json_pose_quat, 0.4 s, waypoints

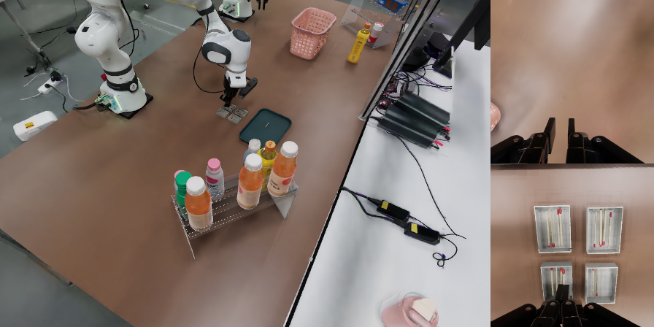R 394 -306 30, -16 1 -99, -5 -100 0, 1. L 320 124 292, 4 -7 -100, -80 -60 1, 18. Camera 888 -1139 884, -24 54 -81, 87 49 6
{"right": {"position": [0.394, -0.306, 0.030], "rotation": [0.002, -0.997, 0.027, 0.079], "gripper": 0.001}, "left": {"position": [0.320, 0.124, 0.292], "rotation": [0.021, 0.893, -0.449, 0.032], "gripper": 0.018}}

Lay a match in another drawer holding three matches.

{"right": {"position": [0.393, -0.306, 0.033], "rotation": [0.002, -0.997, 0.029, 0.076], "gripper": 0.000}, "left": {"rotation": [0.021, 0.894, -0.447, 0.032]}}
